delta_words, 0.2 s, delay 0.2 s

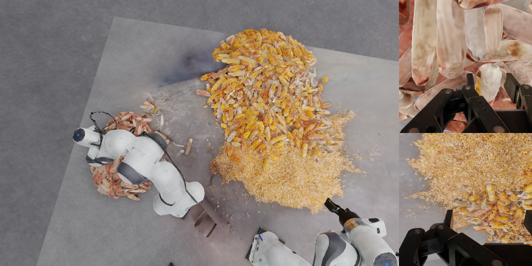R 643 990 -125, 22 89 39, -87 0 49, 88. L -587 1300 198, 0 100 0, -26 0 -97, 43. Camera 1374, 0 98 21, 100 0 0

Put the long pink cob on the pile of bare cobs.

L right 34 up 52 away 21 close 1
